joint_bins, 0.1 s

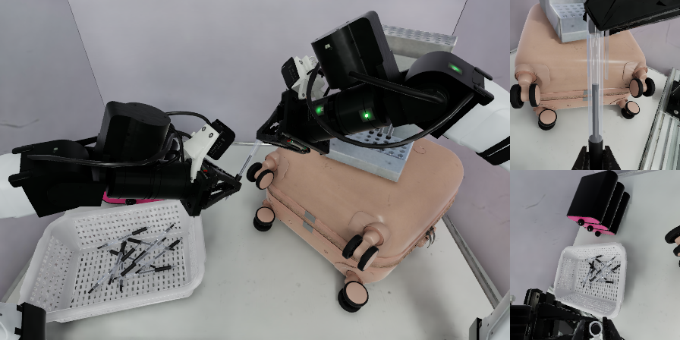R joints 61 97 118 -55 3 49, 231 -3 408, 43 70 -57, 35 -71 -61, 9. L joints -61 73 68 -23 1 -9, 193 50 333, 43 -79 -44, -83 -53 14, 8. Camera -176 8 685, 76 1 -65, 3 -100 2

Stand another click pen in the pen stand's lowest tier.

128 128 128 127 128 128 0 127 125 127 125 126 127 65
